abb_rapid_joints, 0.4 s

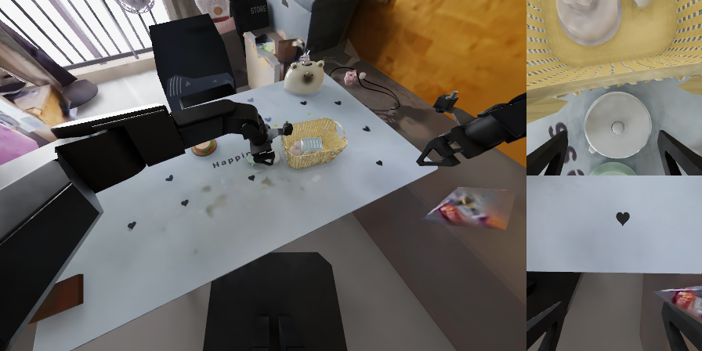R joints -70 80 88 -108 -82 -4 65, 466 -400 154, 15 7 -99, 42 -91 0, 81. L joints 60 -20 -83 71 56 -32 -55, 576 13 26, 3 -33 -94, -100 -9 -1, 75. Torso joints 100. Base. Camera 217 24 502, 50 2 -87, -1 -100 -2
T_ROB_R: MoveAbsJ [-70.3,80.1,87.9,-108.2,-82.3,-4.4,64.9], vmax, fine, tool0;
T_ROB_R: g_MoveTo 81.4;
T_ROB_L: MoveAbsJ [60.2,-20.1,-83.0,70.9,56.1,-32.4,-55.5], vmax, fine, tool0;
T_ROB_L: g_MoveTo 75.3;
Set_torso [100.0];
Set_base [0.0,0.0,0.0];

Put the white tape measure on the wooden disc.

T_ROB_R: g_MoveTo 82.0;
T_ROB_L: MoveAbsJ [59.5,-19.6,-83.3,69.6,55.1,-32.6,-54.4], vmax, fine, tool0;
T_ROB_L: g_MoveTo 76.1;
